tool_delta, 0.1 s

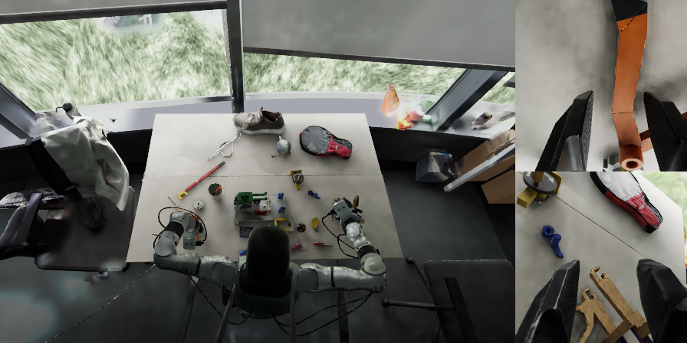R 354 1001 377, -11 44 89, 82 -47 33, 41. L -240 1136 296, 3 99 11, -100 3 7, 36. Camera 1154, 2 89 46, 100 -2 0

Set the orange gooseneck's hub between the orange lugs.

R500500500500500500499 L499501500499500501501
